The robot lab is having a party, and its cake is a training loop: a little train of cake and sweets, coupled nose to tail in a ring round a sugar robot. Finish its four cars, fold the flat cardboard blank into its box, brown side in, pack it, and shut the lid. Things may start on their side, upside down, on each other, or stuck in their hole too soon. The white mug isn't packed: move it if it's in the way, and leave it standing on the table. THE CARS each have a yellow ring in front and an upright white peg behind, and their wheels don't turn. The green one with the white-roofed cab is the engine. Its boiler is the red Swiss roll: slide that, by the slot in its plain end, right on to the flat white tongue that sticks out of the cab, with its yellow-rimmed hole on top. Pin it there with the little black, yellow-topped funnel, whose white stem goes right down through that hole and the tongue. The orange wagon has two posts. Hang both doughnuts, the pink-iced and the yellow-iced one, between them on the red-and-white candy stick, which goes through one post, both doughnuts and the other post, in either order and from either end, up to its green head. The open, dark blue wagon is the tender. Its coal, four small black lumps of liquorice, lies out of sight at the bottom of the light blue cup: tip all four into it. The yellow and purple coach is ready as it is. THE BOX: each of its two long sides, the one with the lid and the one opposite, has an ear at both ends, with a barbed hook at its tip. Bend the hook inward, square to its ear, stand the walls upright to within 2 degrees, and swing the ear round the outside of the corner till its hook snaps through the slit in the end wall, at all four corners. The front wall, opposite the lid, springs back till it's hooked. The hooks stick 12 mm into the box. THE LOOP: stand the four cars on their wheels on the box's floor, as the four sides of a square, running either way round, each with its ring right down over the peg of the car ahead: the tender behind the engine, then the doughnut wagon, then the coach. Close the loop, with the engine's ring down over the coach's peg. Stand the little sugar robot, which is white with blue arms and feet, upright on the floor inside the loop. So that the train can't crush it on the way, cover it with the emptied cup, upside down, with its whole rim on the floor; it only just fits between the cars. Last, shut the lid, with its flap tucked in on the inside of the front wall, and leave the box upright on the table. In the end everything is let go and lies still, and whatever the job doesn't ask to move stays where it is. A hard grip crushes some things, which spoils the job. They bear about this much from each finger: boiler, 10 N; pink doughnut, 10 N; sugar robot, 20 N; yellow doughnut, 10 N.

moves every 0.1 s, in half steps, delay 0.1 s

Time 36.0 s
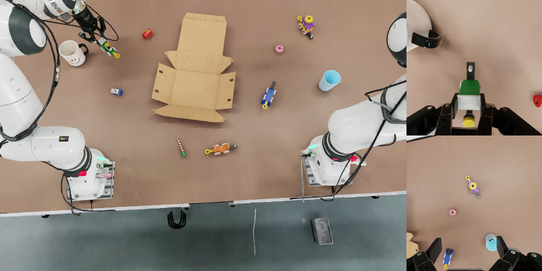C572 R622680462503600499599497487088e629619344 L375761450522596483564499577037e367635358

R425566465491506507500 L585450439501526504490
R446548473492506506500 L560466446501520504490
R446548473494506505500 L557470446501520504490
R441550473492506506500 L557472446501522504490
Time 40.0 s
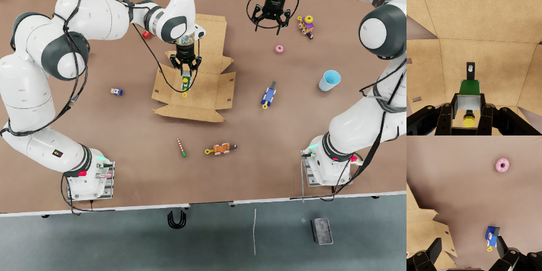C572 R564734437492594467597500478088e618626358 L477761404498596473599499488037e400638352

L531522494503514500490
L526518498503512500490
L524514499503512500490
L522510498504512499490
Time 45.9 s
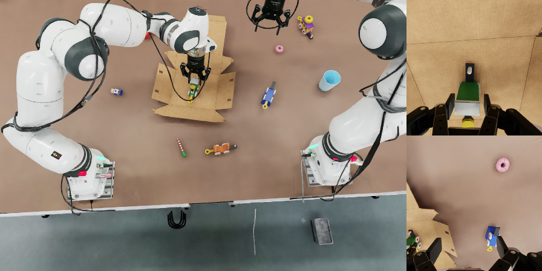C572 R564734437493594467598500478088e618626358 L486776401493596471597500477051e408649358

L498484501
L493488498
L492490496
L491492495
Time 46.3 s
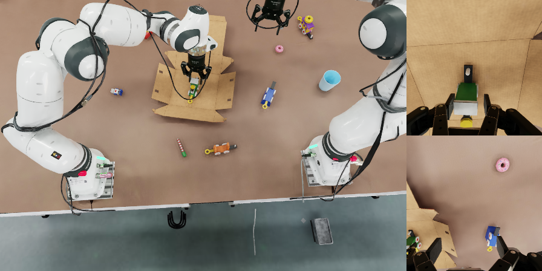C572 R564734437493594467598500478088e618626358 L487775402494596472597499477051e408649357

L491468502
L493444508
L497424515
L503410523
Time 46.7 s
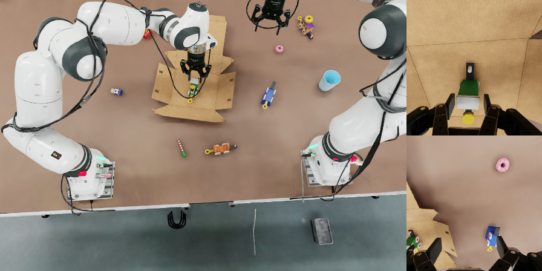C572 R564734437493594467598500478088e618626358 L486770403493596473597500476051e408647356

L503434518
L506464511
L505492504
L504508499
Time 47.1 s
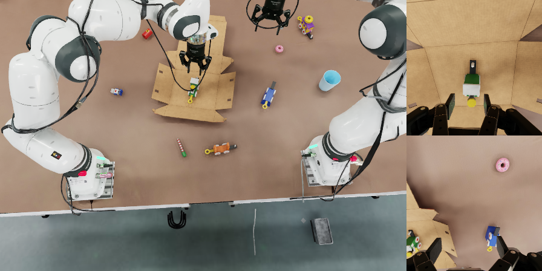C572 R564734437493594467597500478088e618626358 L486760405493596474597501476051e406643354

L504510499
L504510499
L506510501
L507508499
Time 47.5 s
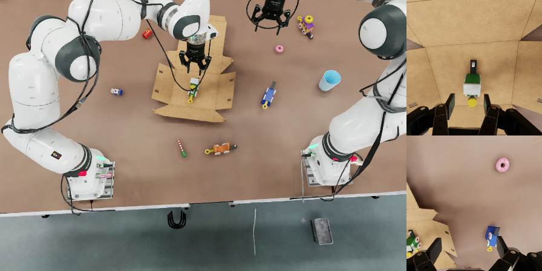C572 R564734437493594467597500478088e618626358 L486760405492596474597501476051e406644354

L507504502
L505500504
L505498504
L503496500
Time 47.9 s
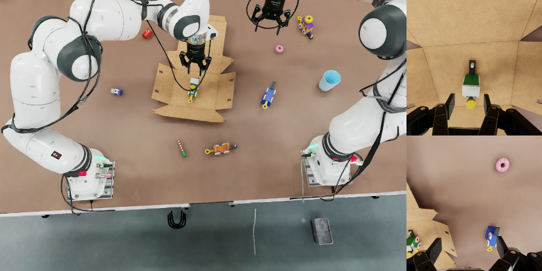C572 R564734437493594467598500478088e618626358 L486761405493596473597500477051e406645355

L503496498
L502498496
L502500496
hold
